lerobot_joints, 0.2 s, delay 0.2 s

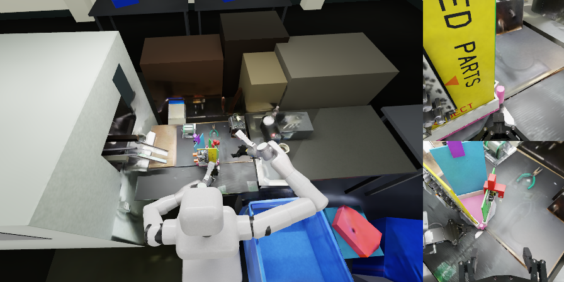R joints 91 74 -86 -109 82 51 15, 471 -211 267, 47 48 -74, 70 -71 -1, 69. L joints -32 22 73 -97 -55 16 43, 467 -73 43, 80 -41 -44, -45 -89 0, 0. Camera -110 -30 1330, 53 -2 -85, -6 -100 -2
{"right_j1.pos": 91.4, "right_j2.pos": 74.5, "right_j3.pos": -86.3, "right_j4.pos": -109.1, "right_j5.pos": 82.0, "right_j6.pos": 50.5, "right_j7.pos": 15.3, "right_grip.pos": 98, "left_j1.pos": -31.9, "left_j2.pos": 22.0, "left_j3.pos": 73.4, "left_j4.pos": -97.0, "left_j5.pos": -54.5, "left_j6.pos": 16.4, "left_j7.pos": 43.3, "left_grip.pos": 0}

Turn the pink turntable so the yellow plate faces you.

{"right_j1.pos": 91.4, "right_j2.pos": 74.5, "right_j3.pos": -86.3, "right_j4.pos": -109.1, "right_j5.pos": 82.0, "right_j6.pos": 50.5, "right_j7.pos": 15.3, "right_grip.pos": 99, "left_j1.pos": -30.3, "left_j2.pos": 23.1, "left_j3.pos": 72.9, "left_j4.pos": -99.9, "left_j5.pos": -54.0, "left_j6.pos": 17.0, "left_j7.pos": 44.6, "left_grip.pos": 0}
